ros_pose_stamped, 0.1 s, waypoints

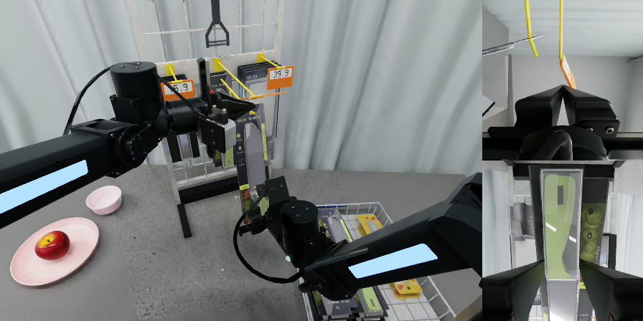R 361 -64 266, 93 29 -23, -30 95 -1, 41. L 358 -32 517, 31 -95 -2, 2 -1 100, 0. Camera -57 3 709, 80 -4 -60, -6 -100 -1
right_pose: {position: {x: 0.3612, y: -0.0642, z: 0.2663}, orientation: {x: -0.123, y: 0.776, z: 0.089, w: 0.612}}
right_gripper: {position: 0.0414}
left_pose: {position: {x: 0.3584, y: -0.0319, z: 0.5166}, orientation: {x: 0.704, y: 0.117, z: 0.103, w: 0.693}}
left_gripper: {position: 0.0000}

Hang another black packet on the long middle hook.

right_pose: {position: {x: 0.3679, y: -0.0612, z: 0.2684}, orientation: {x: -0.124, y: 0.772, z: 0.091, w: 0.617}}
right_gripper: {position: 0.0000}
left_pose: {position: {x: 0.3587, y: -0.0318, z: 0.5164}, orientation: {x: 0.704, y: 0.117, z: 0.103, w: 0.693}}
